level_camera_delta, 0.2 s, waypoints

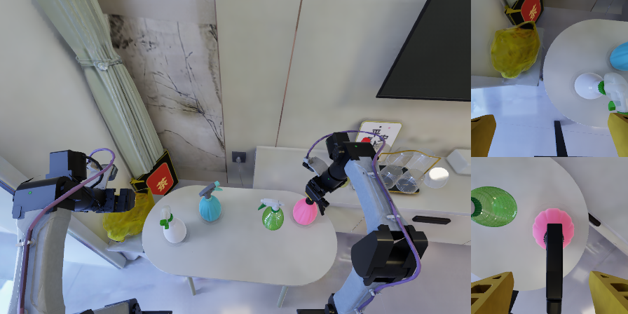R 283 644 425, -12 98 17, 85 1 53, 60. L -371 556 335, -2 88 47, 100 1 3, 93. Camera 867, -1 74 67, 100 1 0

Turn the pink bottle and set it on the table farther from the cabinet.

R501548511478503487501 L500500500
